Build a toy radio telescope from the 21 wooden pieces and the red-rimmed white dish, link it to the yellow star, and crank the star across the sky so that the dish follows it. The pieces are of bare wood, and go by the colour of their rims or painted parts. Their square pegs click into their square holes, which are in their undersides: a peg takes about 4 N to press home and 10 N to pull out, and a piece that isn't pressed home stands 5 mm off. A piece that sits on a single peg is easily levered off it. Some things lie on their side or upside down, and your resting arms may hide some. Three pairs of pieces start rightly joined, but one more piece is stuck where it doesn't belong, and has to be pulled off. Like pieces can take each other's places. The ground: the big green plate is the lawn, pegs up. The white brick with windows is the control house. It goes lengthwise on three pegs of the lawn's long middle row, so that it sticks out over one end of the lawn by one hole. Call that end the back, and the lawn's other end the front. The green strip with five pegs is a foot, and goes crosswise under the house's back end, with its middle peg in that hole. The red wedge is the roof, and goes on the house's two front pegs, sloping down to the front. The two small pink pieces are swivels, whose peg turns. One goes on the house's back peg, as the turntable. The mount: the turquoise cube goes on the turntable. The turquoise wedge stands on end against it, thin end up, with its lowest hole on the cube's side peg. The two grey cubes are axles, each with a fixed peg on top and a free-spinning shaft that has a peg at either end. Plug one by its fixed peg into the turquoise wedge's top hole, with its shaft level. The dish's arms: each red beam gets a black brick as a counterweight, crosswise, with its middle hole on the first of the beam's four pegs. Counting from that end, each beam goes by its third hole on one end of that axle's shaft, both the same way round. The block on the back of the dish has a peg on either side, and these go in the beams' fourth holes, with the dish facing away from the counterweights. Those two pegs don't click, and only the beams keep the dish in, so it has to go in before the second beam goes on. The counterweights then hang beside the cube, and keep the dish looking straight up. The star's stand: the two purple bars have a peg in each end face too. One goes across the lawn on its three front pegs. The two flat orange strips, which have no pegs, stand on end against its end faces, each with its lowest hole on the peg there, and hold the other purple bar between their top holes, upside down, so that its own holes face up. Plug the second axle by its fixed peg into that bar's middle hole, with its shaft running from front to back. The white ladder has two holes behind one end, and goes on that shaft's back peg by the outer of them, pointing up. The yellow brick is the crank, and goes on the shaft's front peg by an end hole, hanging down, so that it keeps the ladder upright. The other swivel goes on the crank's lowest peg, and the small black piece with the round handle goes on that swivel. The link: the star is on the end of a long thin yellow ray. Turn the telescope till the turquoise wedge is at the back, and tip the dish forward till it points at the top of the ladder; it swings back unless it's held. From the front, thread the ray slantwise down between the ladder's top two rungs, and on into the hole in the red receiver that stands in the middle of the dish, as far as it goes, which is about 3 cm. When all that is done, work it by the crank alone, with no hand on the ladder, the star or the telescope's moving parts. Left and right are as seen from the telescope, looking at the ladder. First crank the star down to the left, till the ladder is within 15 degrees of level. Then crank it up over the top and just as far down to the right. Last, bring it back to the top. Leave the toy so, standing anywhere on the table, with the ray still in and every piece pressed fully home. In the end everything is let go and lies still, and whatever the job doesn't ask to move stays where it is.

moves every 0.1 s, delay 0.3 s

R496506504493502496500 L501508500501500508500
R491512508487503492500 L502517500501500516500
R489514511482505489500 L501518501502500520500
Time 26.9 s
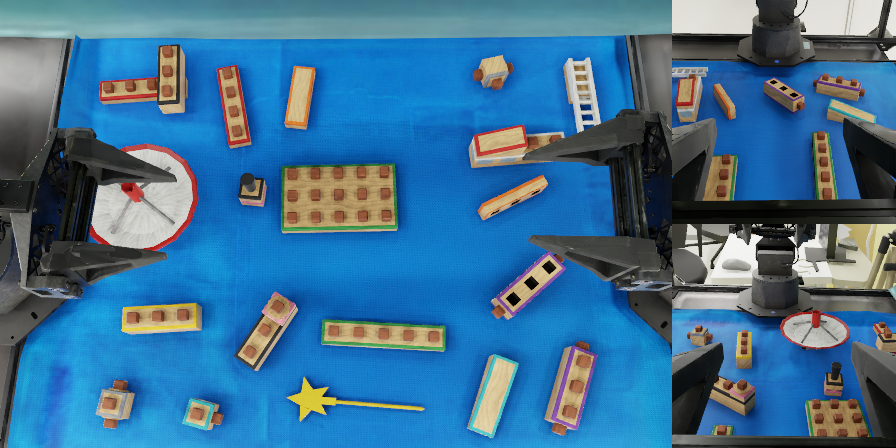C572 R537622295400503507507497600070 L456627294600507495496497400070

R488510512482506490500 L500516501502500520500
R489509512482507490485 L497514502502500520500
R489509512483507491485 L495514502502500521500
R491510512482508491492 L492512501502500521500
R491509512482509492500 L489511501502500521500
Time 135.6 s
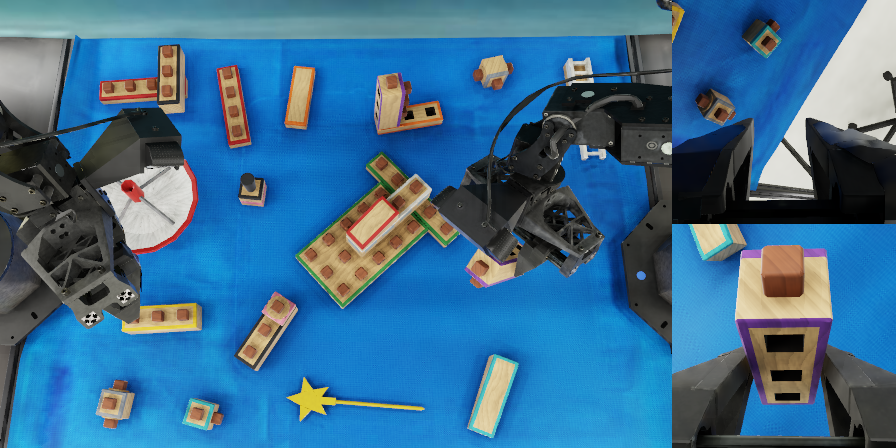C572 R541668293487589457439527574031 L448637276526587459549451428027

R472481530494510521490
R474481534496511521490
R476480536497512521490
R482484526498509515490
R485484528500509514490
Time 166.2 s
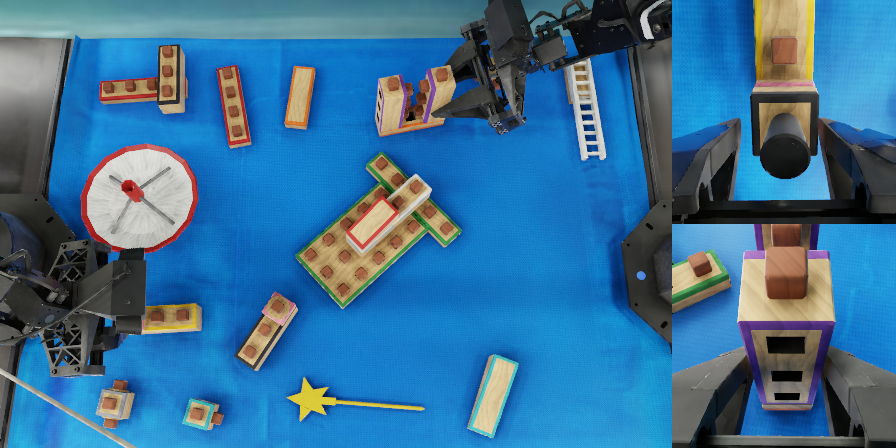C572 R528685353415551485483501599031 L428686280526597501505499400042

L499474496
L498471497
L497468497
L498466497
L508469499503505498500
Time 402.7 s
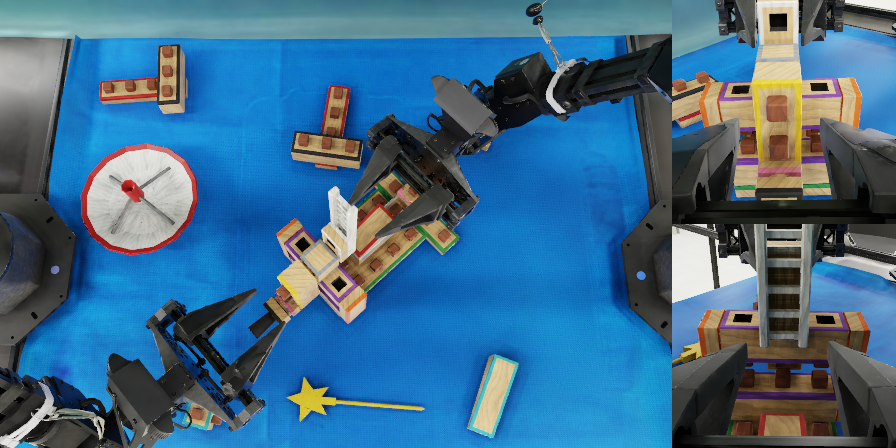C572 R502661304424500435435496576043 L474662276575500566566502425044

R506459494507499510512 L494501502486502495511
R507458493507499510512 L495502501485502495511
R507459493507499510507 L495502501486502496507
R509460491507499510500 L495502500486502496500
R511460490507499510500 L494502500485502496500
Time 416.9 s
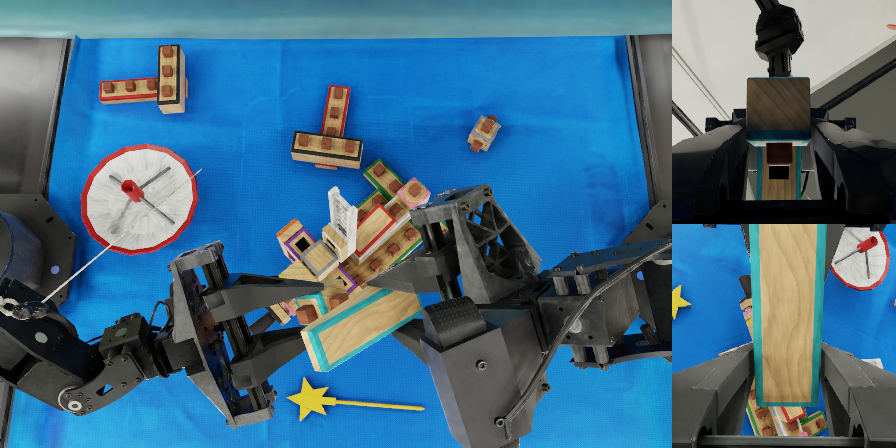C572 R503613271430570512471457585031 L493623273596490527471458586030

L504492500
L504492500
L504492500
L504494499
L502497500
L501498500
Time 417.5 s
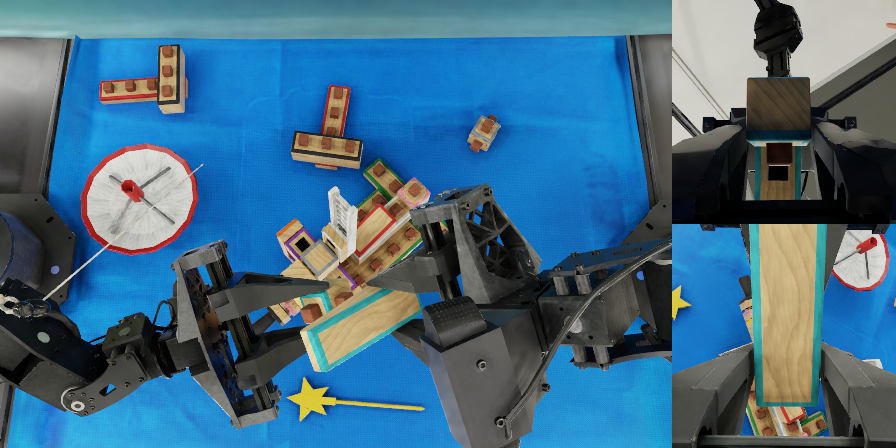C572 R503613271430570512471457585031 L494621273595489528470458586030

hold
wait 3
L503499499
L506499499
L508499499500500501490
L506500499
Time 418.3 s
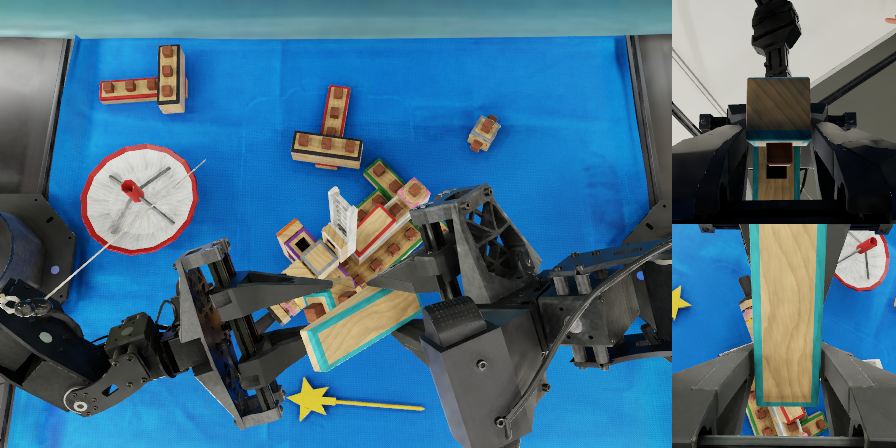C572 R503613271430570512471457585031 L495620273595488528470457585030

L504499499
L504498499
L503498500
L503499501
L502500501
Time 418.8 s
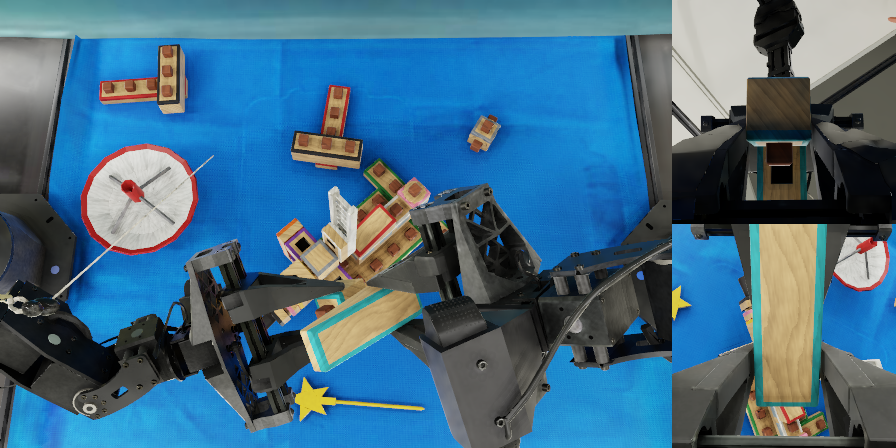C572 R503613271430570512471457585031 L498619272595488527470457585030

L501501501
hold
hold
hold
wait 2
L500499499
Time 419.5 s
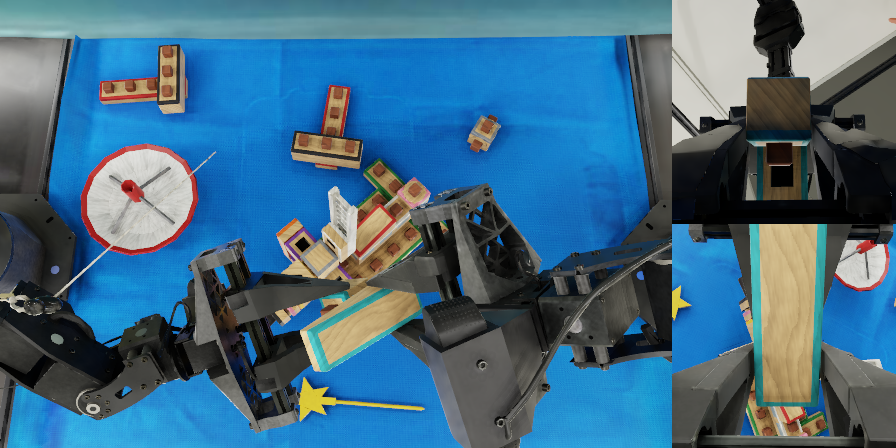C572 R503613271430570512471457585031 L498619272595489528470457585030

L500498499
L500498499500501499490
L500498499
L500498500
L500498500
L501498500
L501498500
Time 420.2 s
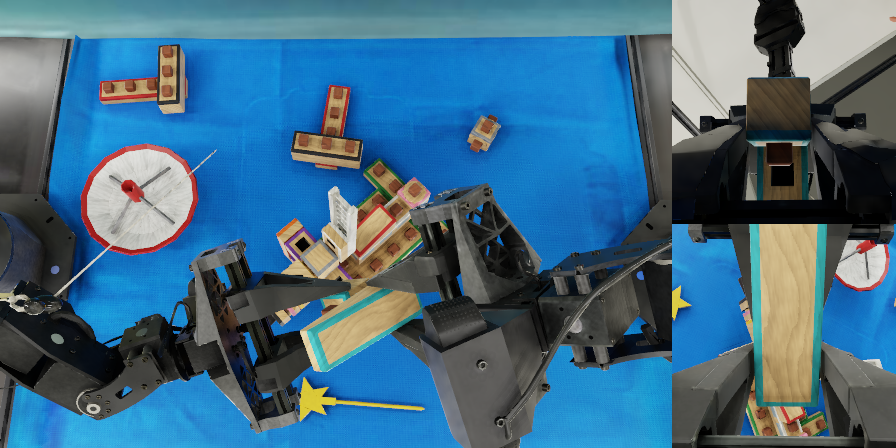C572 R503613271430570512471457585031 L499619272596489527471456585030

L501497500
L501497499
L501497499
L501497499
L502497499
L502497499500500500490
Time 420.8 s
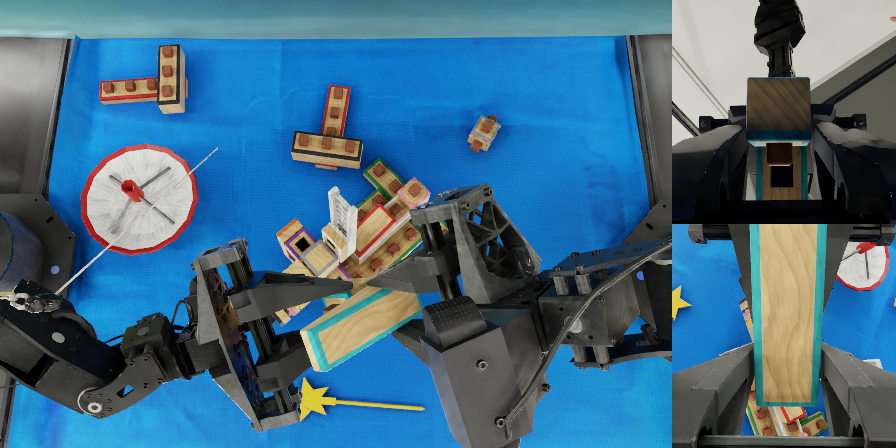C572 R503613271430570512471457585031 L499618272596488527471457585030

L501497500
L501498500
L501498500
L500498500
hold
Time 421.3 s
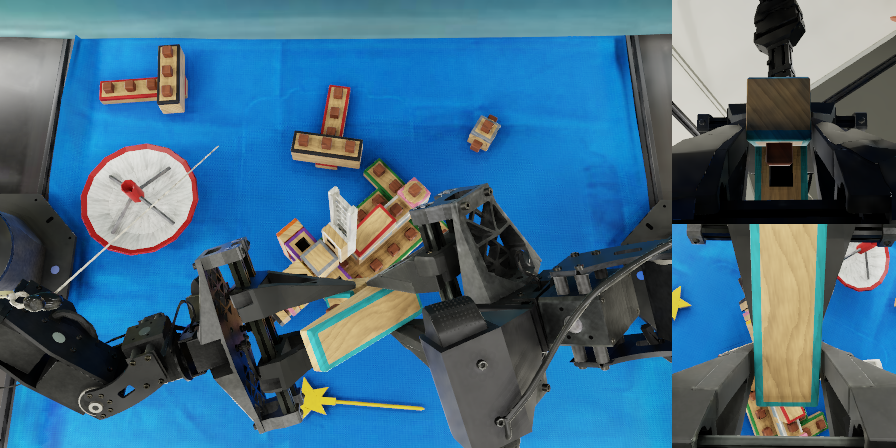C572 R503613271430570512471457585031 L499618272596489527471457585030

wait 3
L501498499
L502497499
R500501500 L502494498
R500501502 L502492498502501498490
R499502501 L502492497502501498490
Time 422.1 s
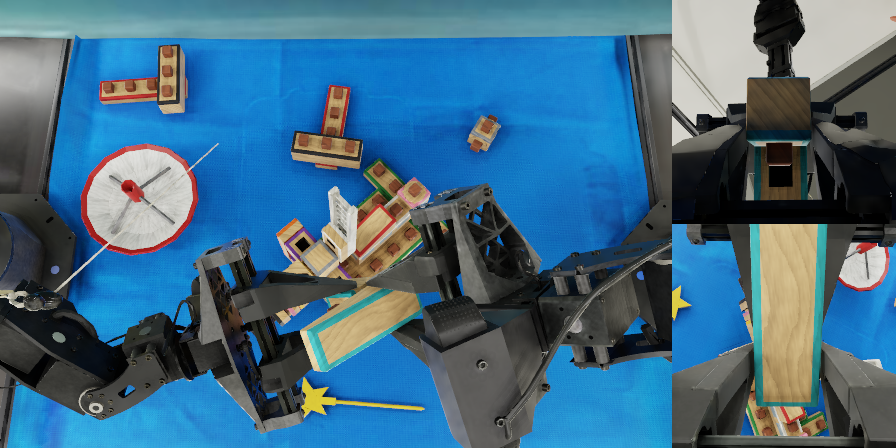C572 R503613271430570512471457585031 L500617272596489527471457585030

R499503502 L502489496502501497490
R499505503501501499490 L503488496502502497490
R499505504 L502488496502502497490
R498507505 L502486494503502496490
R498508506 L502484493504502495490
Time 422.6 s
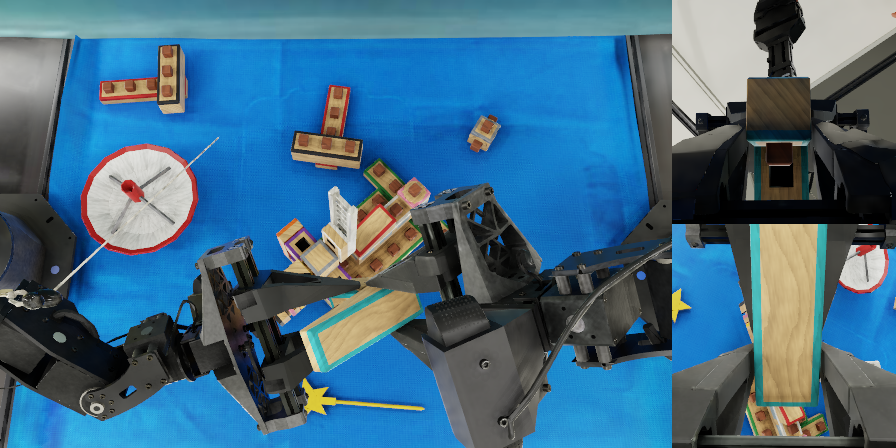C572 R503613271429570511471457585031 L500616272596488527471456585030

R498508506 L502483493503503495490
R497511508501502497490 L502482493504503495490
R496513508501503497490 L502480491504503494490
R500500500500500500490 L500500500500500500490
L500500500
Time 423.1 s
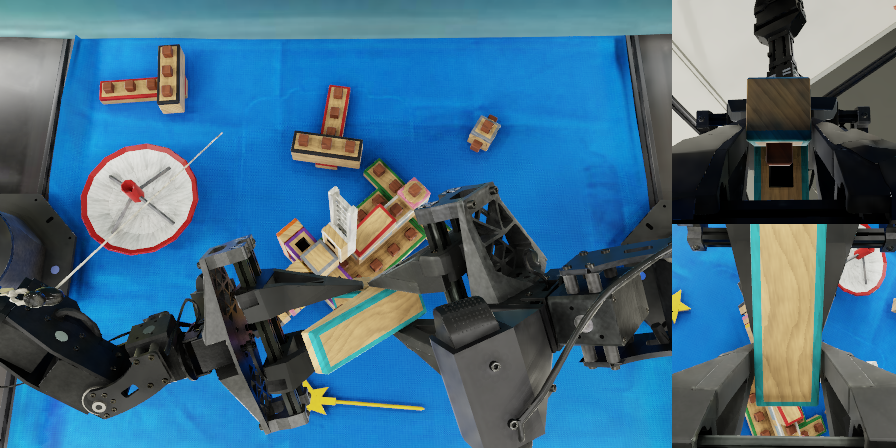C572 R504612271429569511470456585031 L501615272596486526471454584030

L500498500
L500498499
L500497499499499500490
R499501501 L500497499497498501490
R499501502 L500497499497498500490
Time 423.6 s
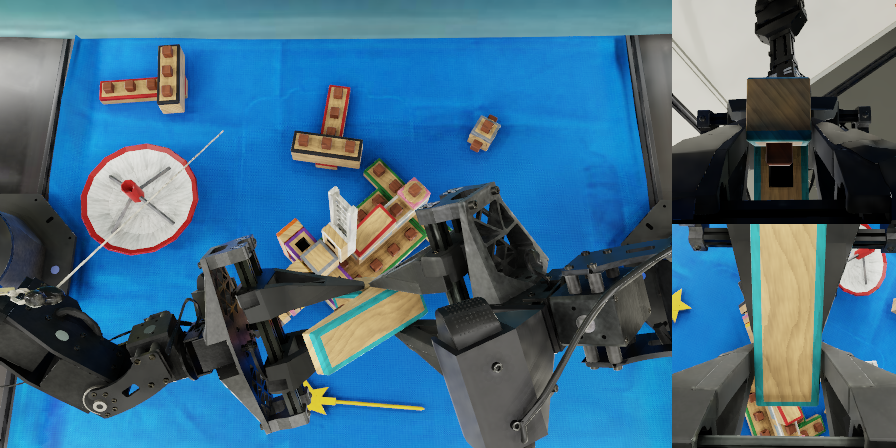C572 R504612271429569511470456585031 L501615272596487526471454584030

R499501502 L500497499497499500490
R499503503 L501494498500500499490
R499504503501501499490 L501492496501501498490
R499504503 L501493496502502498490
R499506504 L501490495503502497490
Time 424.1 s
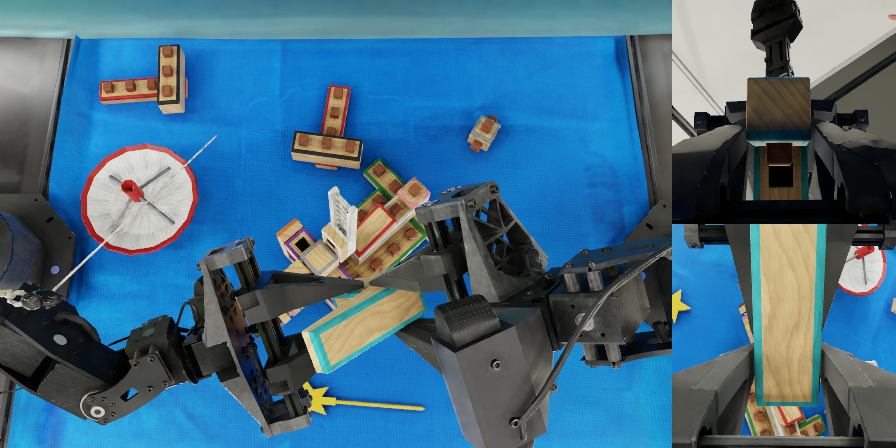C572 R504612271429569511471456585031 L501615272595488528470457585030

R499506505 L501487493503502496490
R498507505501502498490 L501486493504503496490
R498509506501502497490 L501484492504503495490
R498510507501502497490 L501482491505503494490
R497510507501502497490 L500482490504503494490
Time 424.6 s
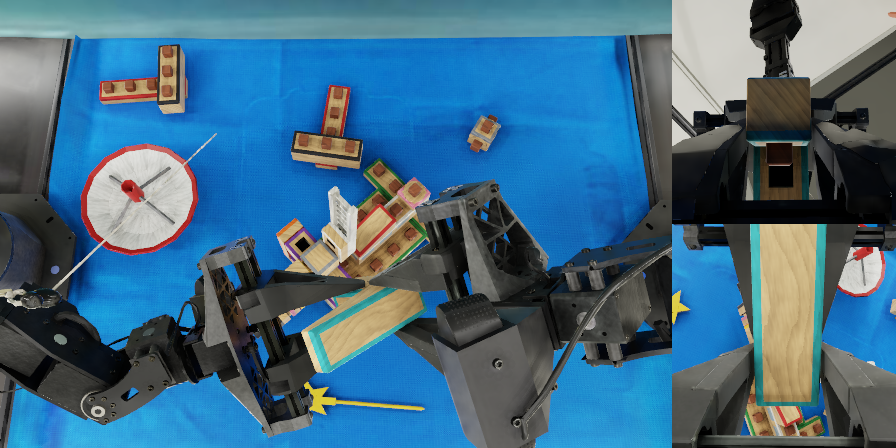C572 R504611271428569511471456585031 L501614272595488528470456584030

R497513508501503497490 L500480490505504494490
R496514509501504497490 L500477489505504493490
R500500500500500500490 L500500500500500500490
L500500500
R499502501
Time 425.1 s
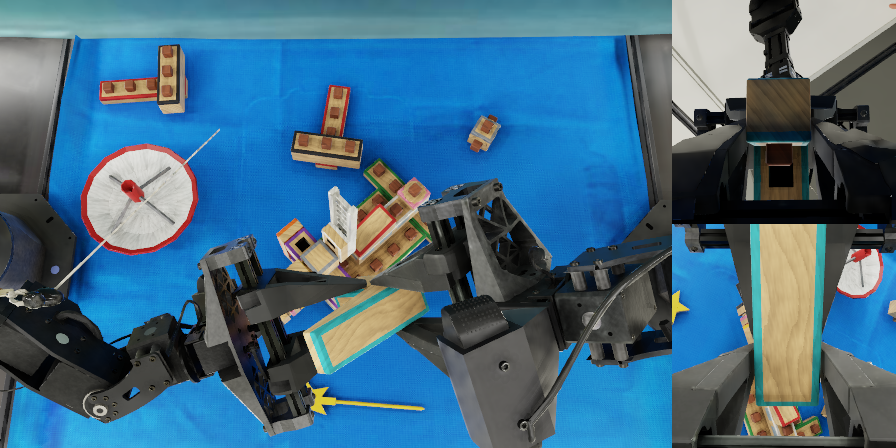C572 R504610271428568511470455584031 L502613271595486527469455584030

R499502501
R499502501 L500499498
R499502501 L500499498
R499502501 L500498499
R499502501500500500515 L500498499
R500501501500500500515
R500502501501500499512 L500498499
hold
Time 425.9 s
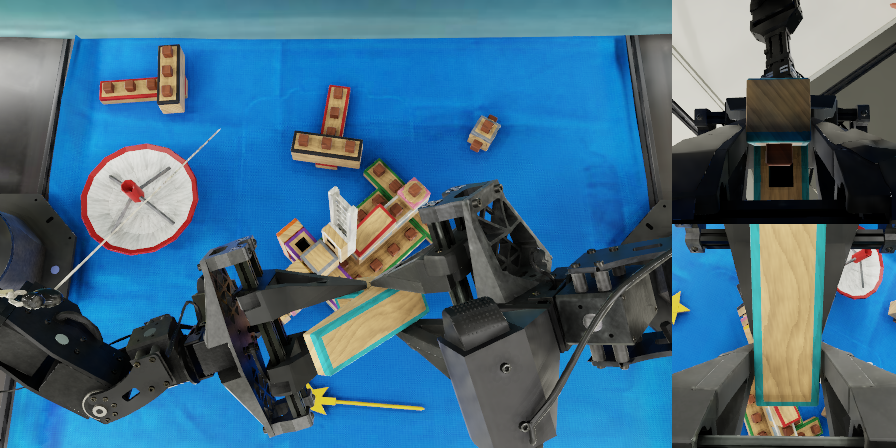C572 R504611271428568511470455584032 L502613271595486527470455584030

R501500498
hold
hold
R498497497
R496495495
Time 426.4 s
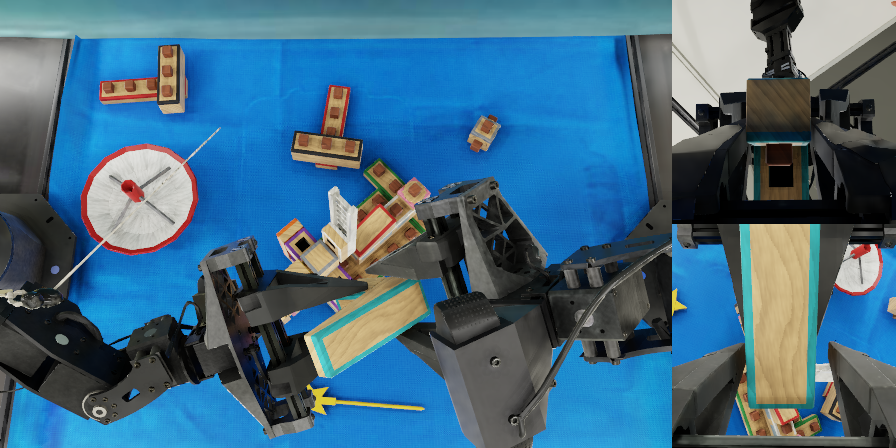C572 R504611272429569512470455584044 L502613271595486527470454584030

R492491491
R489486488
R488485486
R490486487
R491488490
R494490493
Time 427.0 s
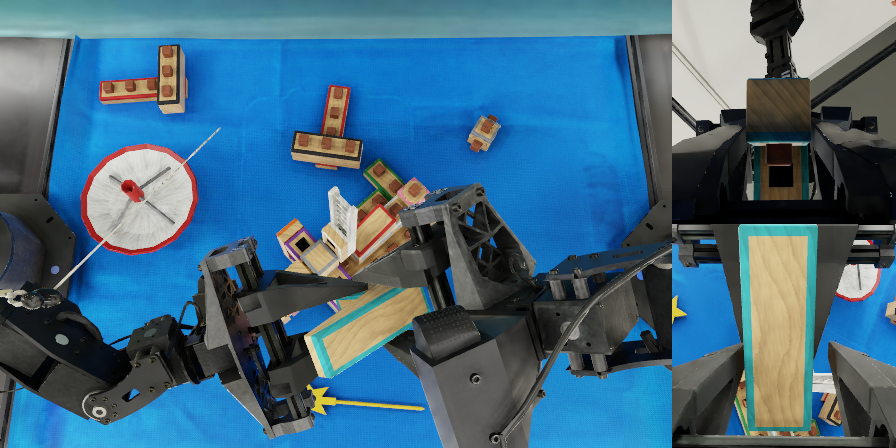C572 R500608269429569512470455584044 L502613271595486527470454584030

R495492494
R496492493
R496492493
R496491493
R497492494
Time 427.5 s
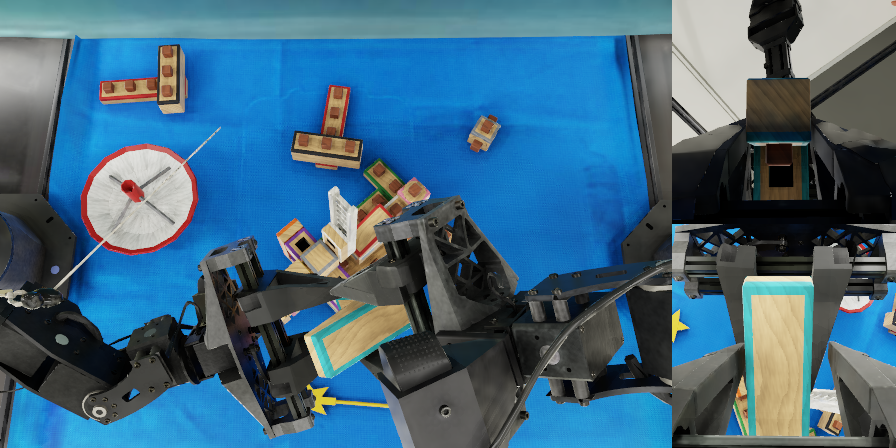C572 R497606266429569512470455584044 L502613271595486527470455584030

R497493494
R499494495
R500496496
R501496497
R501495498
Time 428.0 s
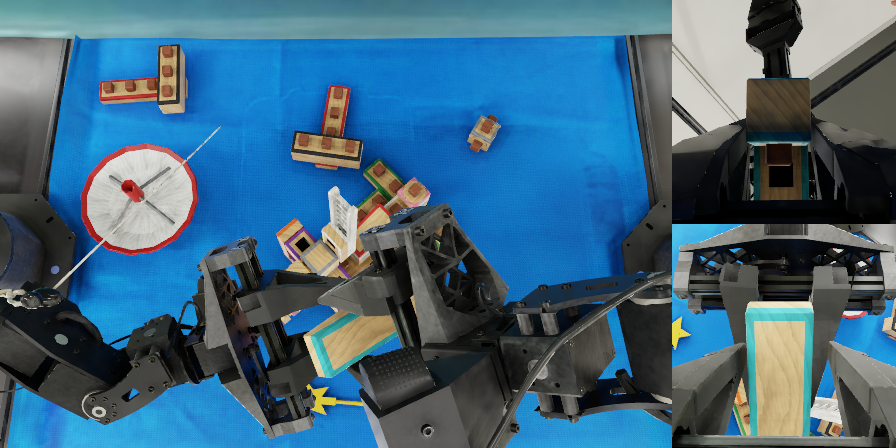C572 R495604265429570512470455584044 L502613271595486527470455584030

R501496498
R501496498
R501497498
R501497500
R501498500
R500498500
R501498500
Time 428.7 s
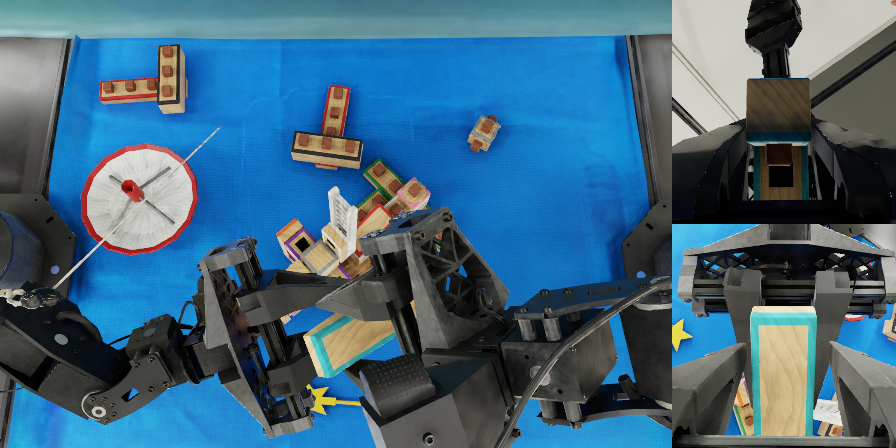C572 R495603264429569511470455584044 L502613271595486527470455584030

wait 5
R501499499
R502498498
R501499498500500500460
R501499499500501500460
R500498500499501500470
R500498501499501500470
R500499500499501500470
hold
hold
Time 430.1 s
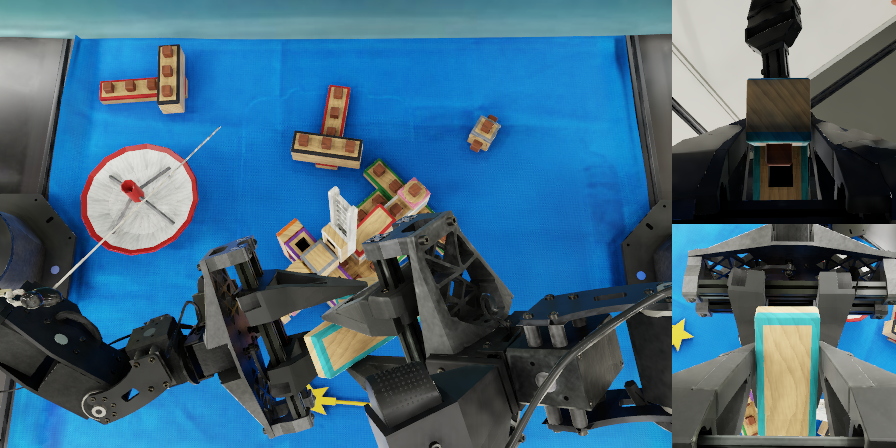C572 R495603263429569512470455584031 L502613271595486527470454584030

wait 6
L500500500501500500490
L500499499
L500499499501500499514
L500499499501500499514
L500499500501500500511
hold
hold
hold
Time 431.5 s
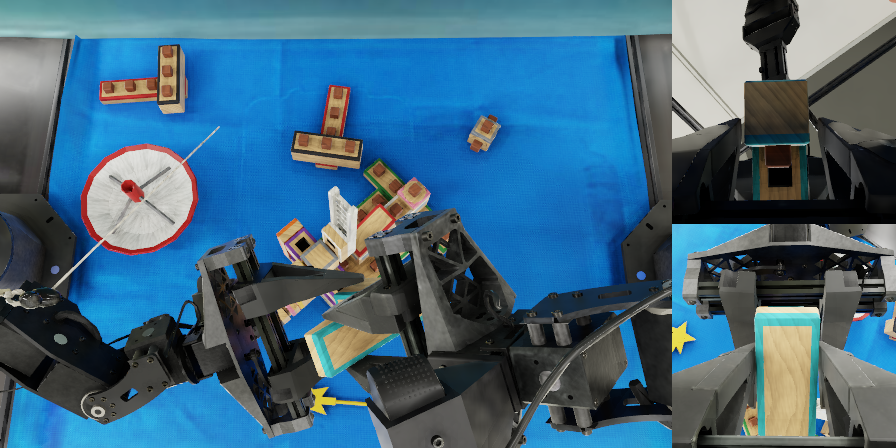C572 R495602264428569512471456585031 L501612271595485527469455584043

hold
L498500499
L495500498
L491501497
L488500497
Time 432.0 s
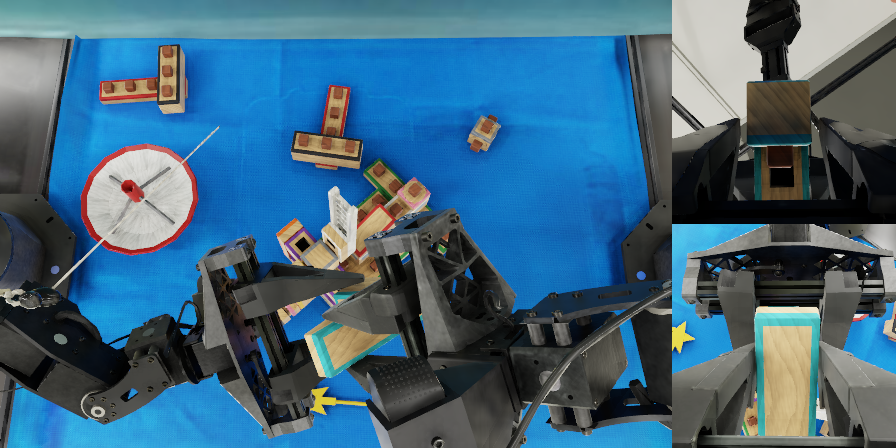C572 R495602264428569512471455585031 L501613271595485526470454583043

L485502496
L482503495
L478503495
L476503494
R500507515500503497490 L480492499497500497500
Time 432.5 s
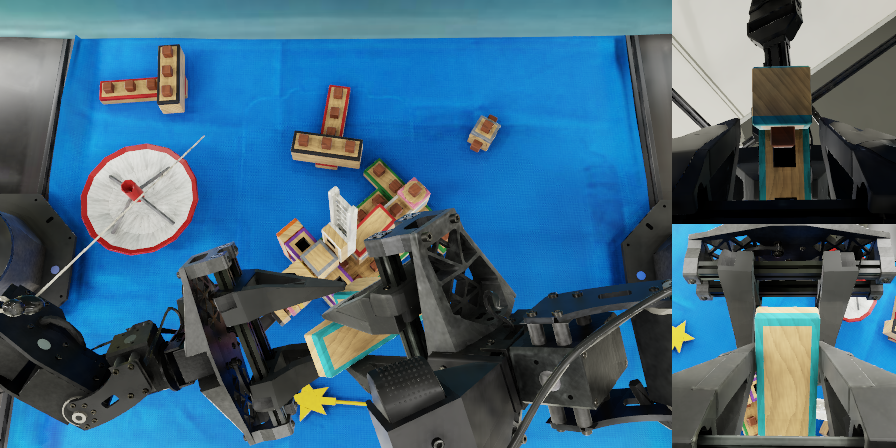C572 R495602264428569512471455585031 L496613269595485526470454583043

R499512529500507494490 L485481504496500495500
R499512533499508494490 L490480508496499495500
R500514537499509493490 L491480508495499496500
R501516538498510492490 L491480508495500496500
R502517537498509492490 L491479508496500495500
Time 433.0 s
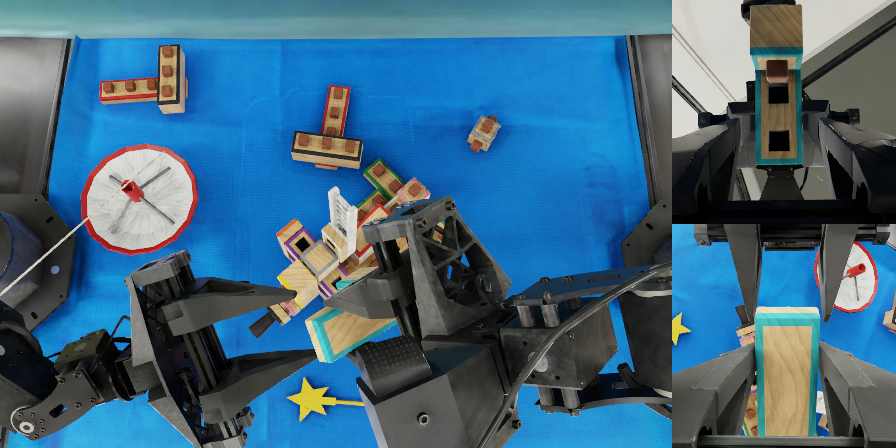C572 R495604270432572515473457586031 L488608268595481526468458585043

R503518540498510492490 L491479507496500495500
R505519541498510491490 L490477508495500494500
R504515529498508493490 L493484506496500496500
R505515528498508493490 L491480508496500495500
R506518531497508492490 L488475510495500494500
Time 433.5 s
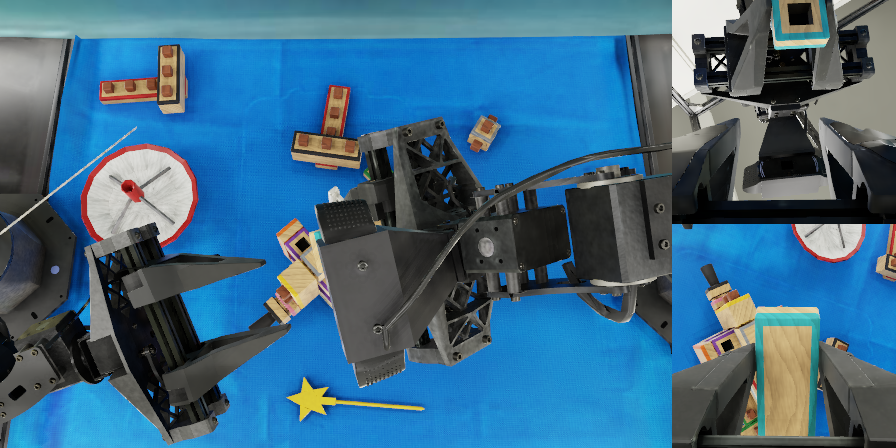C572 R497609285441578521481462590031 L484599272593476528465466587043

R508519534497509492490 L484469514495500492500
R508519536497510492490 L483467515496500492500
R507517529497508493490 L485470514497499492500
R509519529496508493490 L487470515501498492500
R511522532496509492490 L487469516504496492500
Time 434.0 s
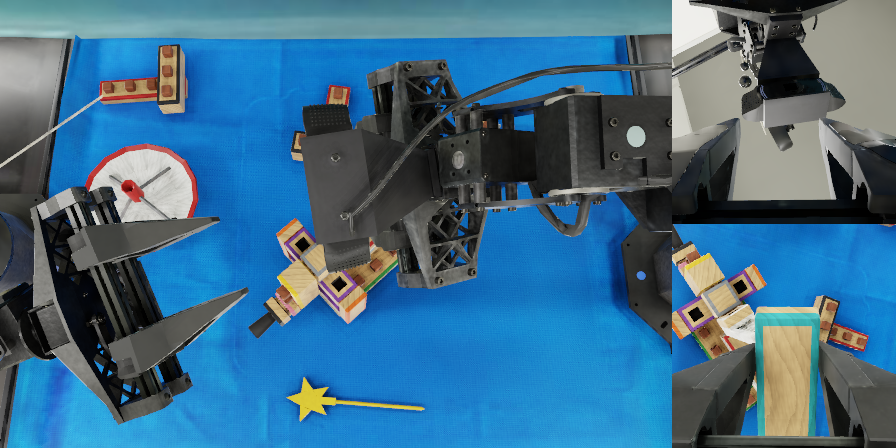C572 R500614299451584525489466593031 L477587277590469529463476590043

R512523534496509492490 L487468516506496492500
R514526534495509492490 L491472512509495493500
R515528533494510492490 L495475509512494493500
R515527531495510493490 L498478506513494494500
R516529529495510493490 L499480505513494495500
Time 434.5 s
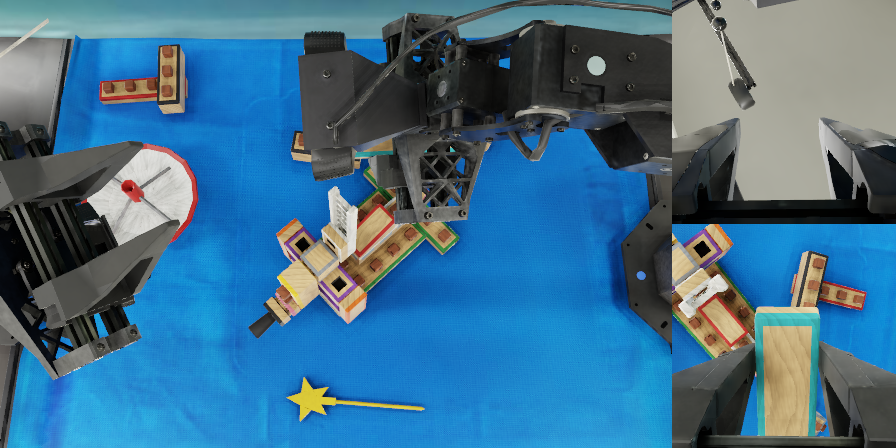C572 R505621312462589525498472596031 L470574283585456531456476587043

R517532528494509493490 L500482503514494496500
R517531526494509493490 L502484502513494496500
R518533525494509494490 L502484501513494496500
R518534523494509495490 L503485501514493497500
R518533521494509495490 L503487500514494497500
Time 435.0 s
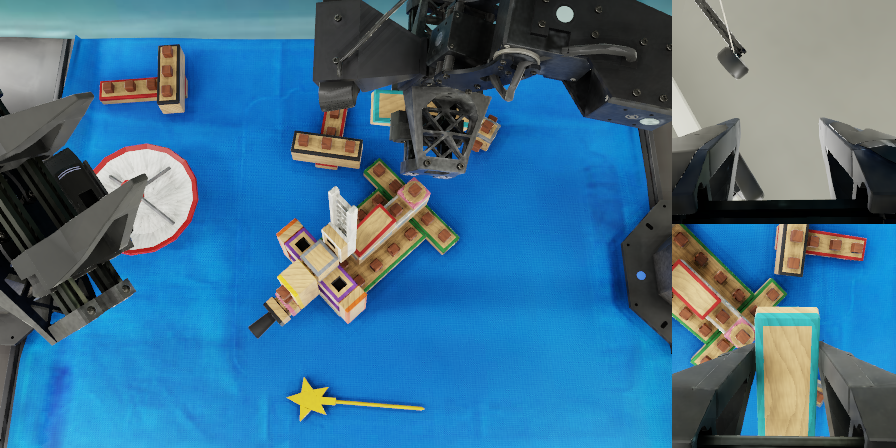C572 R512632324473593523509478597031 L468566286579444527447463576043

R520533521495509495490 L504488500514493498500
R522535520494509495490 L504489500514493498500
R523535519494509495490 L504489499513493498500
R525535517494510495490 L504489499513493498500
R526535515493510495490 L504490498514493498500
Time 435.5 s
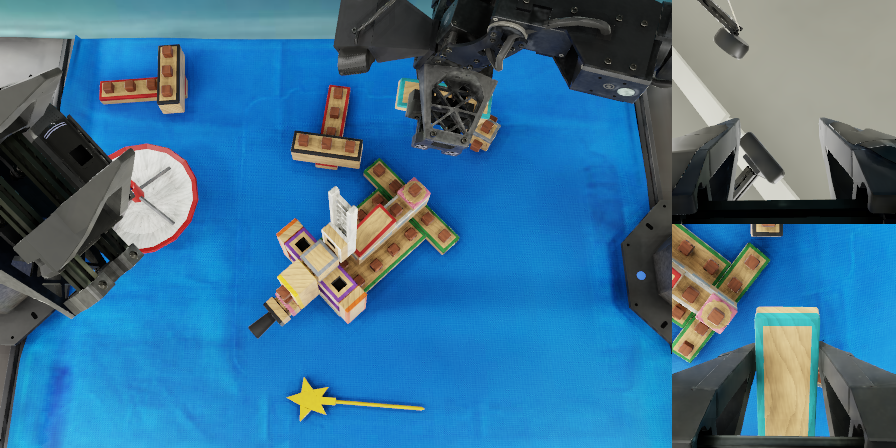C572 R521646334482596519521485597031 L467561286573435521438450560043

R526535514493510495490 L505491499514493498500
R528534513493511496490 L505491498514492498500
R530535512493511496490 L506493498514492498500
R529533510493511496490 L506493498513492498500
R530533508493511496490 L507494498514492499500
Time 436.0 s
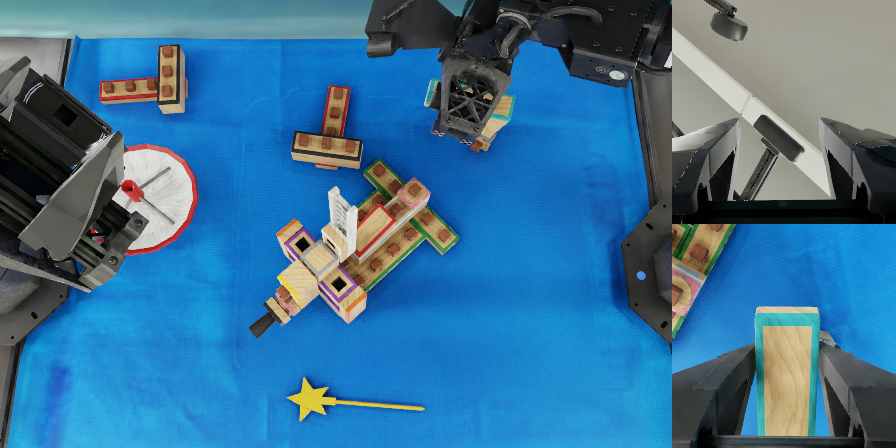C572 R530658339489598514532490594031 L466557286569429515431442544043

R532534506493512496490 L507494497515491499500
R528529505494511497490 L507495498513492499500
R528531503494510497490 L507495497515491498500
R528533501493510497490 L508495497518490498500
R520533500494508497490 L508496497519489498500
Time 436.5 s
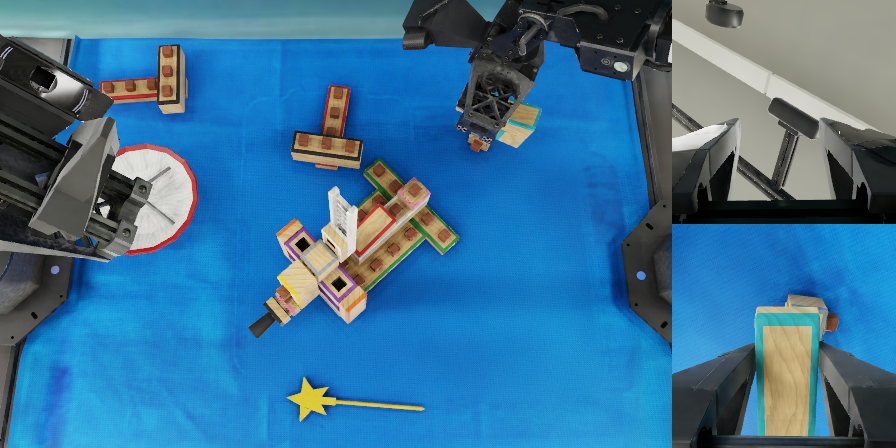C572 R544671343494600507546496589031 L466554285565424507425437521043

R513532499496505498490 L508497497519488499500
R506522498498502499490 L509498496519488499500
R505513497 L510499497520488499500
R504507497 L510500498520488499500
R504506497497501498490 L511501499519487499500
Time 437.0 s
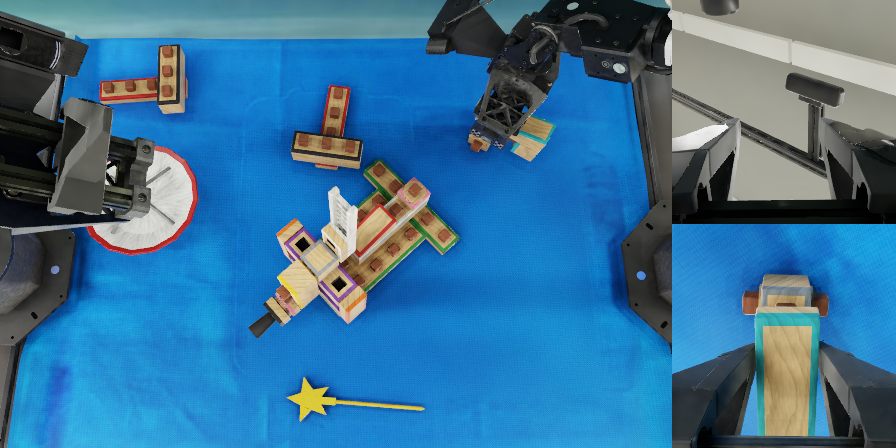C572 R549681344496600504552499585031 L466552283562422496422438493043

R504505497497501498490 L512503498519488499500
R504505498498501498490 L512503498519488499500
R503503499 L512504499519488499500
R502502499 L512505500519488499500
R502501500 L513507501519488499500
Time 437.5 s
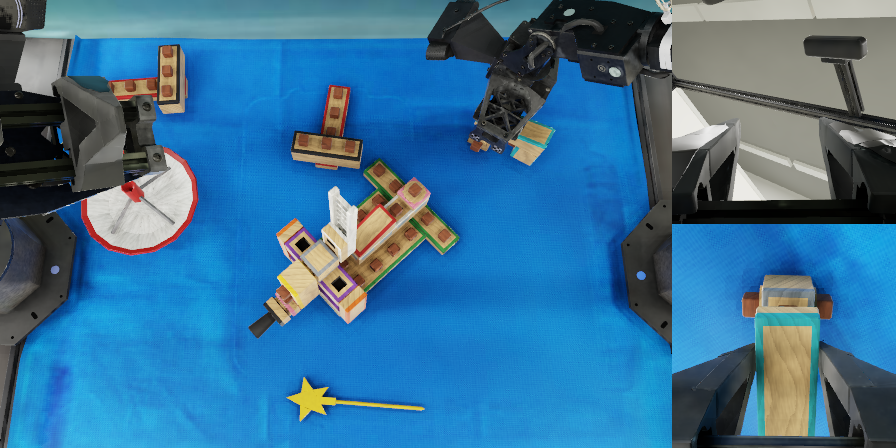C572 R549682343497600503552499585031 L467553281562423483424448462043

L514507502519487500500
L514508503518487500500
L513508503518488500500
L514510504519489500500
L515511505519488500500
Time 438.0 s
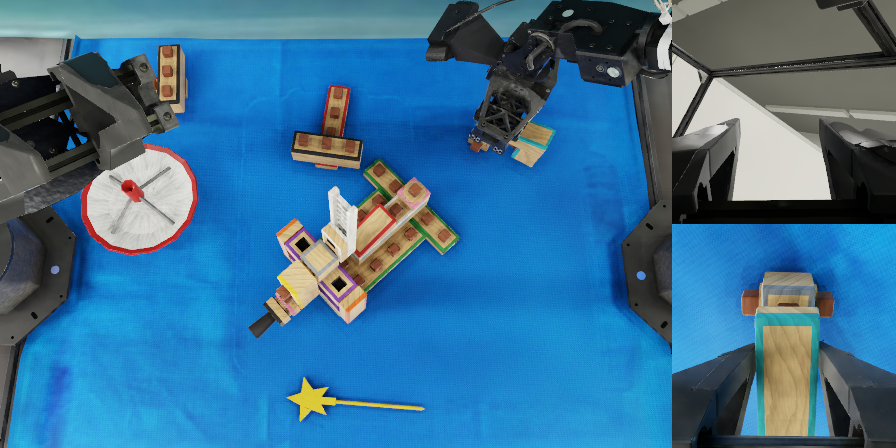C572 R550683343497600503553499585031 L470556280564429471432466435043

L515512507518488500500
L515512507518489500500
L515513509518489500500
L515513510518488500500
L515514511518488500500
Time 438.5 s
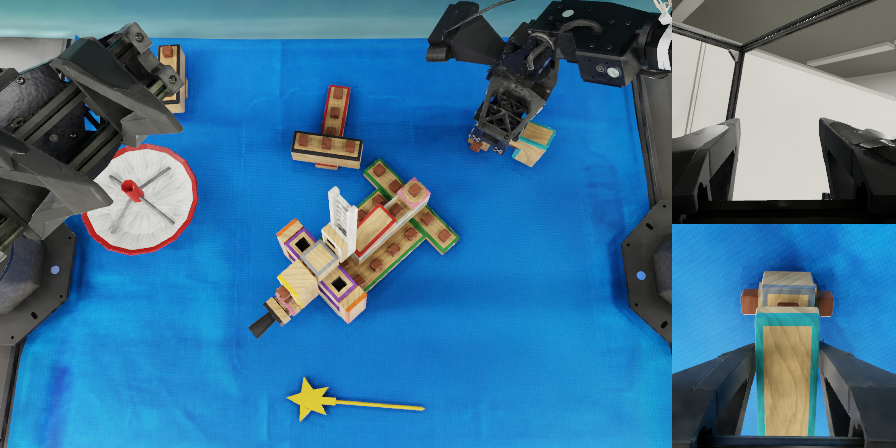C572 R550683343497600503552499585031 L473562280569439460446493416043

L515514512518489501500
L515515514518489501500
L514516515518489501500
L514516515518489501500
L514517516518490501500
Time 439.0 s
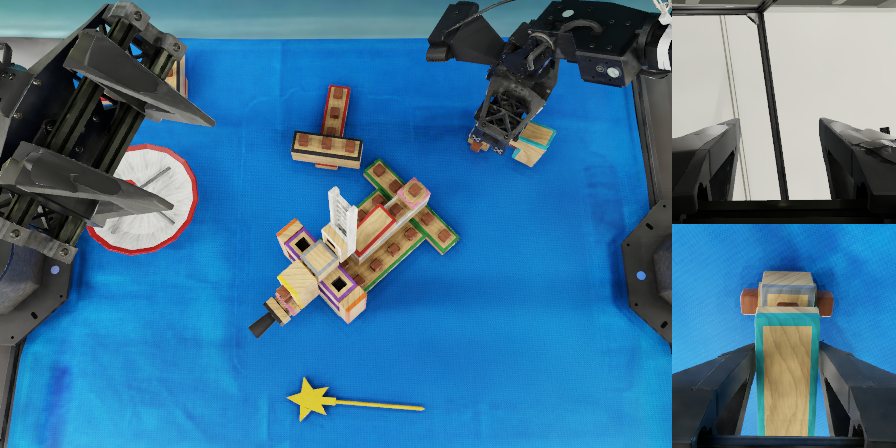C572 R550683343497600503552499585031 L476568282575451455458518411043

L514517518518490501500
L513518519518490502500
L513517520516491502500
L512515519514492502500
L511511518511493502500
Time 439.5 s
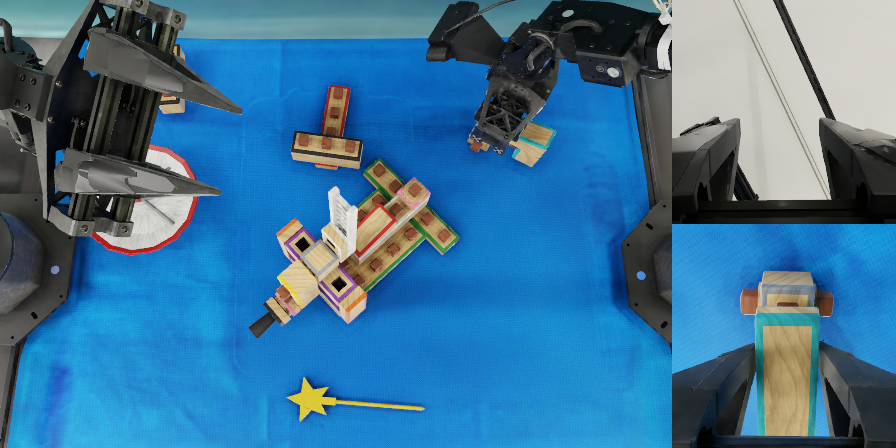C572 R550683343497600503552499585031 L479577287582466453471547416043

L509508515508494501500
L508506514506495501500
L508505513504496501500
L508505513503496501500
L508504513503496501500
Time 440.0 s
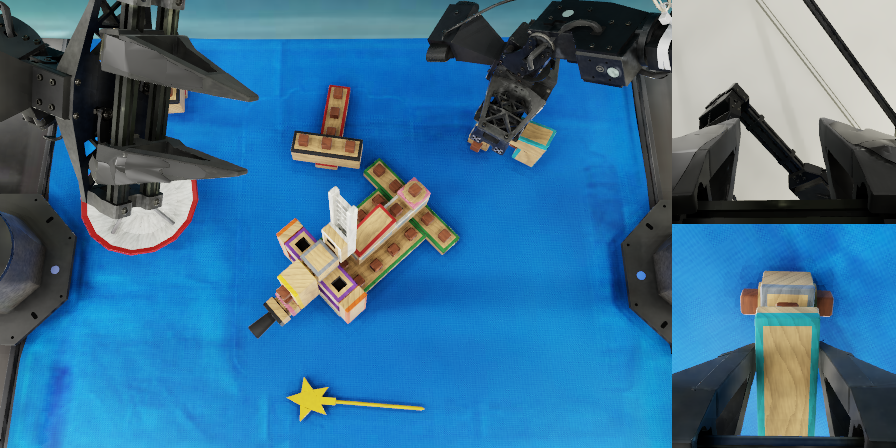C572 R550683343497600503552499585031 L481583291586478454477563426043

L507504514503496501500
L507503512501497501500
L507500510
L507498507
L506497507497499500500
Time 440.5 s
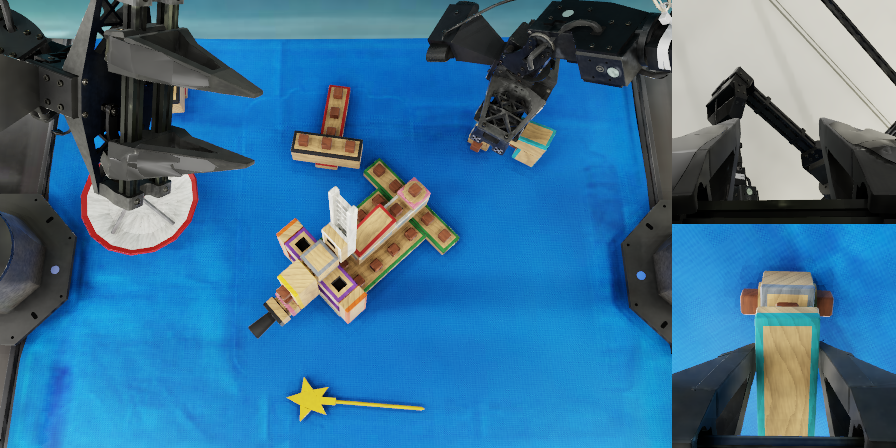C572 R550683343497600503552499585031 L481585294588483456479570431043

L506497507497499500500
L506497507497499500500
L505498506497499500500
L503498504
L501498502
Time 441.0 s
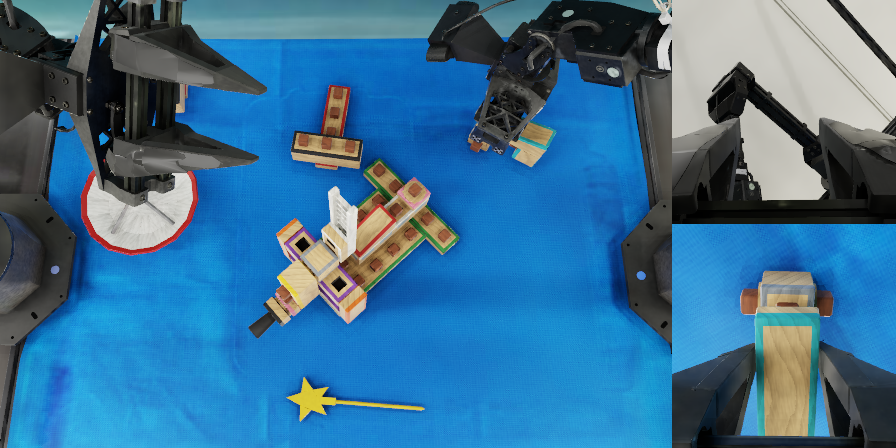C572 R550683343497600503552499585031 L482586295588483456479569431043

hold
hold
hold
L501508508507497501500
L502516515514494502500
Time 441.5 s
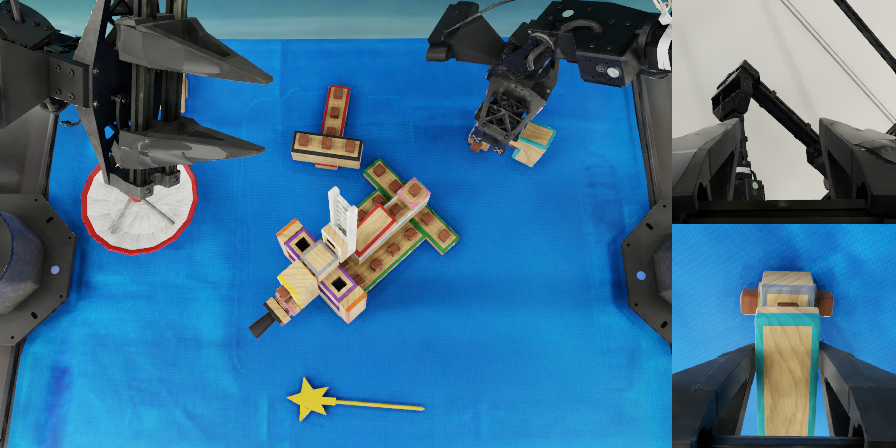C572 R550683343497600503552499585031 L483585296589482457480568430043

L502522521520492503500
L502524521522492504500
L501526522522493505500
L500526523522494505500
L500528526521494506500
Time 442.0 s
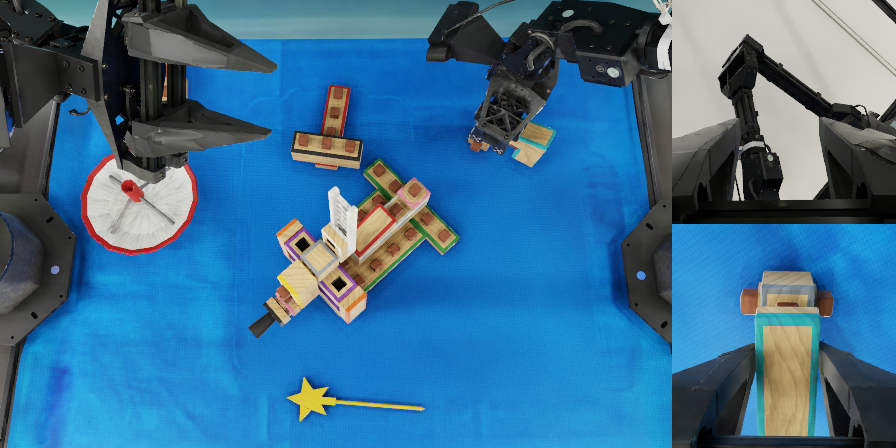C572 R550683343497600503552499585031 L483592303593494463483582445043

L501530528521494507500
L502523520514496506500
L504524517510498506500
L507528518508499507500
L508531520507498508500
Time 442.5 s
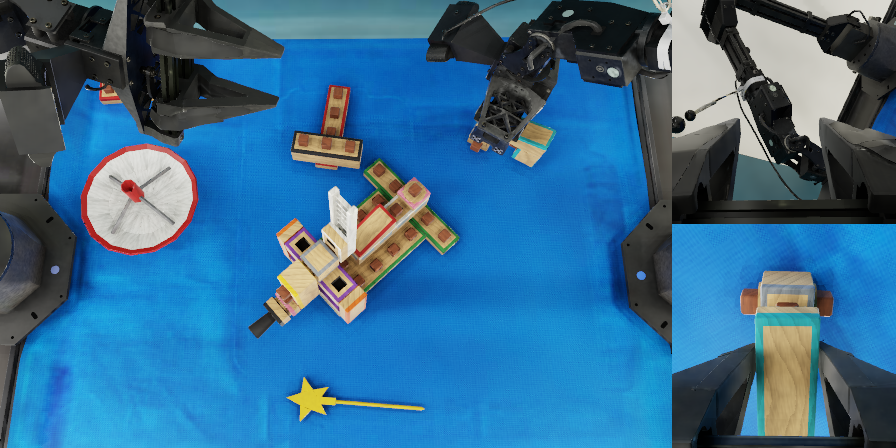C572 R550683343498600503552499585031 L484604314595512471479592467043

L510533519504499509500
L511535516502500509500
L512535515501500508500
L512537513499500508500
L512538511497500508500
